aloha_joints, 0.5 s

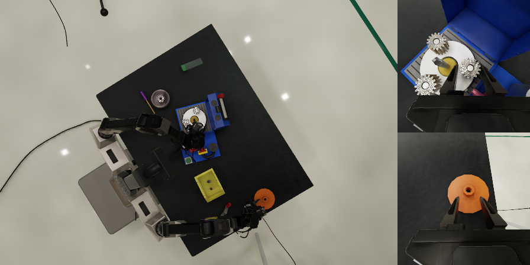R joints -31 108 -63 -40 26 -2, 508 -506 47, 82 -2 -57, -3 -100 -1, 50. L joints -50 121 -96 5 61 -41, 452 68 55, 70 30 -65, 39 -92 0, 53. Camera 382 -31 1459, 3 5 -100, 85 -52 0
[-0.865, 2.115, -1.677, 0.091, 1.067, -0.708, 0.52, -0.536, 1.889, -1.095, -0.706, 0.446, -0.039, 0.49]

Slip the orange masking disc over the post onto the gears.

[-0.912, 2.076, -1.715, 0.220, 1.101, -0.770, 0.53, -0.506, 1.984, -1.229, -0.670, 0.416, -0.035, 0.49]
